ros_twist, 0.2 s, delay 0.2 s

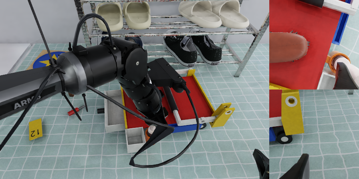R 170 -301 129, 93 -2 -38, -3 -100 -2, 100. L 266 -9 164, 12 -32 -94, -93 -37 1, 36. Camera 6 48 538, 69 0 -72, -1 -100 -1

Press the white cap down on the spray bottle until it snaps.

right_twist: {linear: {x: 0.000, y: 0.000, z: 0.000}, angular: {x: 0.00, y: 0.00, z: 0.00}}
right_gripper: {position: 0.100}
left_twist: {linear: {x: -0.001, y: -0.002, z: 0.026}, angular: {x: 0.12, y: 0.03, z: -0.01}}
left_gripper: {position: 0.036}
